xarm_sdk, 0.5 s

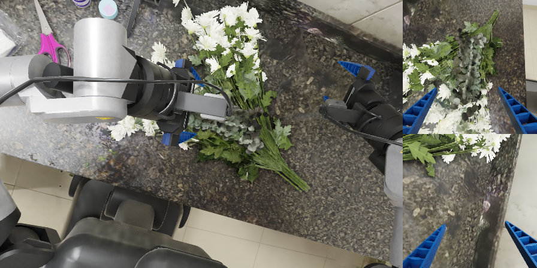R 565 -328 150, 54 33 -77, 73 28 63, 100. L 365 5 225, 11 -61 -78, -98 -17 0, 100. Camera 295 100 856, 4 -19 -98, 33 -92 20
right.set_servo_cartesian([565.3, -327.9, 150.3, 141.0, -4.9, 115.3])
right.set_gripper_position(840)
left.set_servo_cartesian([364.6, 5.3, 224.7, -179.8, -38.4, -80.2])
left.set_gripper_position(844)

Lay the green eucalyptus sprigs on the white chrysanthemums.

finish()
